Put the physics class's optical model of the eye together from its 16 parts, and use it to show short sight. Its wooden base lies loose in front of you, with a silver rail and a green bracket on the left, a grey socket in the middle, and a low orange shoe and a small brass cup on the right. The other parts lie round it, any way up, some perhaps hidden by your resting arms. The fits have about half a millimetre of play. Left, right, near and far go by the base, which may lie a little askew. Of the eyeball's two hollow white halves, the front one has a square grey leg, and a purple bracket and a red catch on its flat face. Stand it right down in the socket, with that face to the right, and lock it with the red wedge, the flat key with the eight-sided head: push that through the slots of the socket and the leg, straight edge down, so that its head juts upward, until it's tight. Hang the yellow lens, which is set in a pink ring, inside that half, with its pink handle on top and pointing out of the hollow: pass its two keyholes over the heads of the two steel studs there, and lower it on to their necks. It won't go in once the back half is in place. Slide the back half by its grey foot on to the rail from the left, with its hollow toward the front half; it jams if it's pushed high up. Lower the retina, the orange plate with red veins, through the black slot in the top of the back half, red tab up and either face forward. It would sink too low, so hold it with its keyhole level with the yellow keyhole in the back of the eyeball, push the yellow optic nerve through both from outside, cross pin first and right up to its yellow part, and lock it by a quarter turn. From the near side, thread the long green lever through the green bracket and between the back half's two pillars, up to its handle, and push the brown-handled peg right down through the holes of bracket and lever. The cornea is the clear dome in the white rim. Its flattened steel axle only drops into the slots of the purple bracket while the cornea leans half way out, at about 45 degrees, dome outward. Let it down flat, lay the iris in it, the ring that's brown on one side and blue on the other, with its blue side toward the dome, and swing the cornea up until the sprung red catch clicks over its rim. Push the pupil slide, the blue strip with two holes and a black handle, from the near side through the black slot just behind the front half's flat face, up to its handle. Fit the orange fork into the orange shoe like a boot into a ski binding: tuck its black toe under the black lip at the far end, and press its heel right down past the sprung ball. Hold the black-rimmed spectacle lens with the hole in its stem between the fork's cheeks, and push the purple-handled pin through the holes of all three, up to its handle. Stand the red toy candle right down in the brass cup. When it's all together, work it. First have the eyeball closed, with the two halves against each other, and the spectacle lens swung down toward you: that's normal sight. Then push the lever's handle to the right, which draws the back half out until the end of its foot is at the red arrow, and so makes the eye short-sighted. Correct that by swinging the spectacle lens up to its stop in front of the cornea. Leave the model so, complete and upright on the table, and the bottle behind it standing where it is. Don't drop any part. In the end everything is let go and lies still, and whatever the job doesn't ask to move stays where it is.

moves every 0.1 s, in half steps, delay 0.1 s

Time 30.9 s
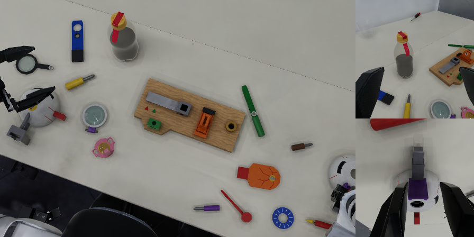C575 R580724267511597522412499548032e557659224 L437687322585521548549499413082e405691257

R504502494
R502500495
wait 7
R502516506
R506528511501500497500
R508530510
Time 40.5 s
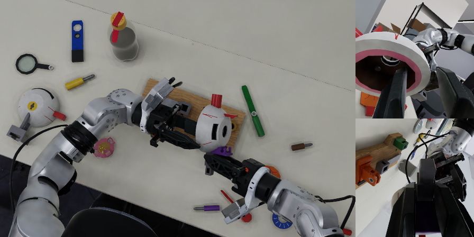C575 R511704285422536551447419476016e558666223 L509694289585471455447449432029e438702277

L499502498500500500493
L500502500500500500495
hold
hold
hold
L500504500498500501476
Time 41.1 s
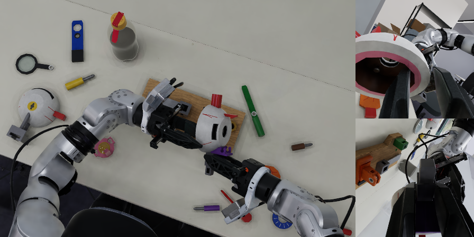C575 R511704285422536551447419476016e558666223 L509694289585471455447449432024e439702277

L500502500500500500476
L499502498500500500484
L499502498500500500484
L499500498500500500484
hold
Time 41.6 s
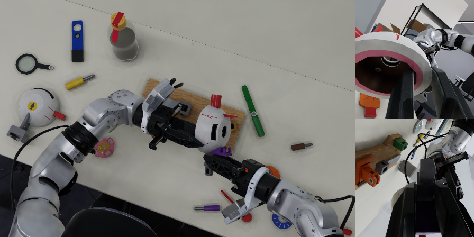C575 R510704285422536551447419476016e558666223 L509694289585471456447449433016e439702277

hold
hold
hold
R503500501500502500514
R503500501500502500514
R500500500500500500511
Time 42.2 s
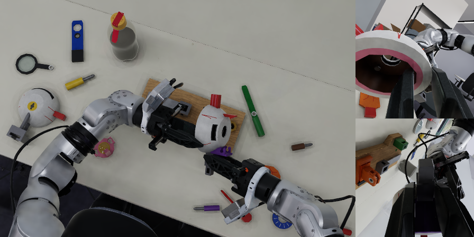C575 R511703285423536552446419476027e558666223 L509694289585471455447449432015e439702277

R499502496
R499504496
R499502496
hold
R509496490
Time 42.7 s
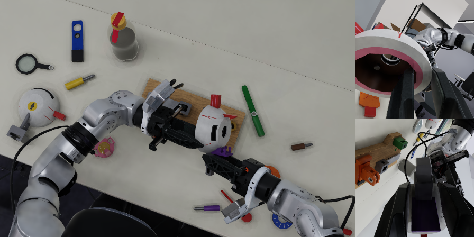C575 R511703285422536551447419476028e557665223 L509694289585471455447449432015e438702277

R524492485
R536486477498502501500 L477502514
R539486473495504504500 L454504527502500499490
R535492479486510509500 L447508536513496500490
R525498487478516516500 L455510535523494500490
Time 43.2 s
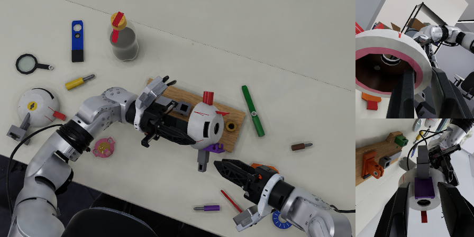C575 R517701281423536552447418479028e557661220 L503695292585472455447449432015e436701278

R519500493472520523500 L476512528536492500490
R520506495468524524500 L489514523543490502490
R520508495466524525500 L496516518547490502490
R520508495466526525500 L495516521547490502490
R521508495466526525500 L497516520547490502490
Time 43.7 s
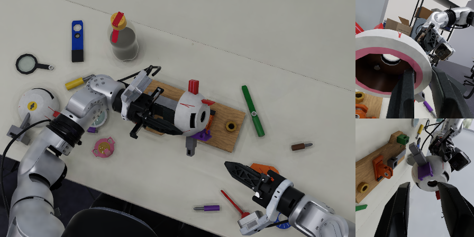C575 R521700280425535556460408503028e557659218 L500699297588485454452470417015e434699279

R521508495464526525500 L497516522547488502490
R520506495464524525506 L497514522549488502490
R520506495464524525506 L495514523549488502490e488486508
R520506495466526525509 L495514523549488502490e486486507
R520506497468526524507 L497516522547490502490
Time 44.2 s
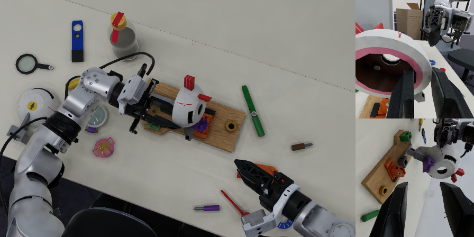C575 R525701280430537561481408533037e556658217 L499702301591503459459503409015e433698280

R521506495466526525509 L500514519547490501490
R521506495466526525506 L497516522548490504490
R521506495466526525509 L497516522548488504490
R520508495466526525506 L497516522547490502490
R521508495467526526509 L497516520547490501490
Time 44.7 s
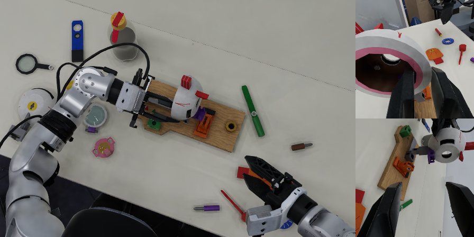C575 R529701280435540564503416555050e556657216 L498706305593517469465532412015e431697280

R521508495467526526506 L495516523545490501490
R521508495466526525506 L496518518534490501490
R521506495466526525500 L495518515524492502490
R521506495464526525500 L497512510513496500490
R520508495465526527500 L498504507506498500490
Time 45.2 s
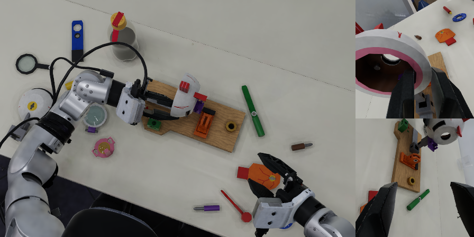C575 R533702279439544566527434570056e555655215 L498710307594523476468548418015e431697279

R520508495467526526500 L500500506
R520508495466526525500 L501498504
R521508493466526525500 L501496504
R521508493466526525500 L501496504
R520506495466526525500 L501496504
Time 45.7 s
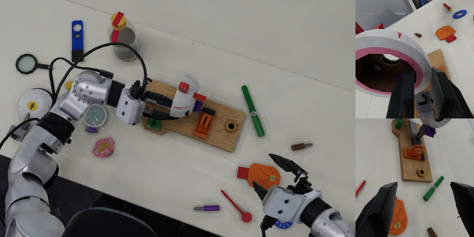C575 R536703279442549565547455576056e555654214 L498710307594524476468548419015e431697279

R520506495466526525500 L501496502
R520506495466526525500
R519506493466526525500
R520506495466524525500
R518506496468524524500
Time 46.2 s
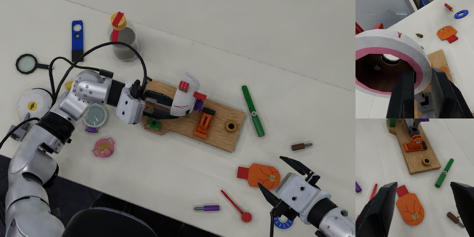C575 R540704278445555563566482573056e554652213 L498710307595523477468549419015e431697279

R516504497472522523500
R513504495475520519500
R509502497485512512500
R508502497493506505500
R506500498
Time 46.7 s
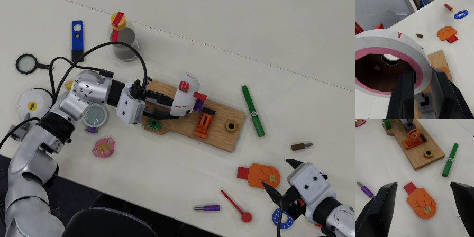C575 R542704277445557561575500567056e554652213 L498709307595523477468549419015e431697279

R504500499
hold
R504500499
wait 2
L499500503496500499490
L497500503490500501490
L498498505490500501490
L501496502
hold
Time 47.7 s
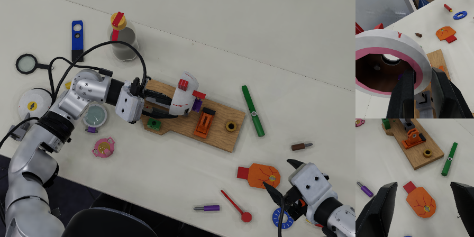C575 R542704277446557561575500566056e554651213 L497710308594523476468545417015e431697279

hold
hold
L502500499501502496490
L499504498
L499504498
L499502498
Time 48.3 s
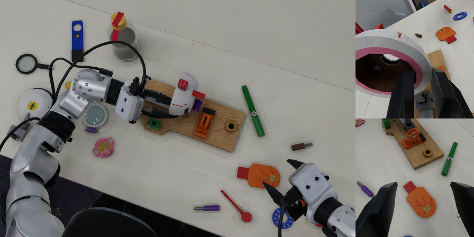C575 R542704277446557561575501566056e554651213 L497710308594522476468546417015e432697280

L501506497
L501508497
L501514497
L501518497
L501520497
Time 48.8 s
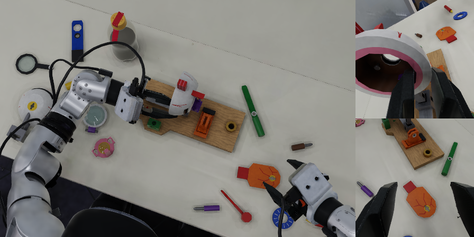C575 R542704277446557561575501566056e554651213 L497712308595521476469546417015e433698279

L499522498
L499522498
L499522498
L499522498
L499518498
